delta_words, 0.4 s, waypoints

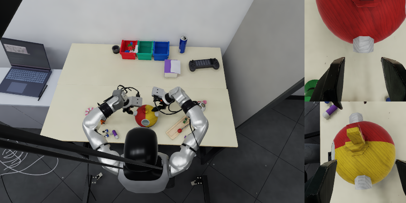R -8 876 438, -71 70 -4, 15 21 97, 64. L -132 912 428, 26 97 0, -5 1 -100, 40. Camera 1058, -2 88 47, 100 2 0

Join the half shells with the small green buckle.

R right 0 open 1 L left 3 up 3 near 1 tipnear 1 close 1
